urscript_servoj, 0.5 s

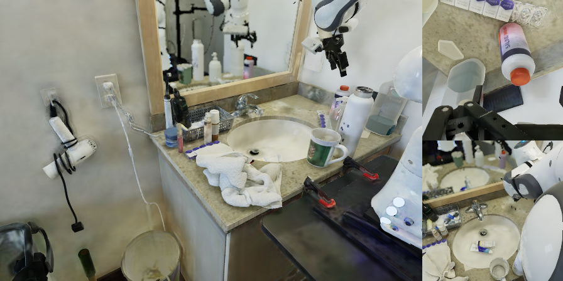R joints -56 17 29 -114 -41 121 118, 472 -368 216, -21 -38 -90, 84 -54 3, 88. Camera -100 629 505, 72 -46 -52, -54 -84 1
servoj([-0.9825, 0.2947, 0.5043, -1.9974, -0.7148, 2.1205, 2.0509])
rq_move(0)

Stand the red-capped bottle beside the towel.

servoj([-0.9858, 0.3694, 0.4938, -1.9398, -0.7415, 2.1226, 1.9993])
rq_move(1)
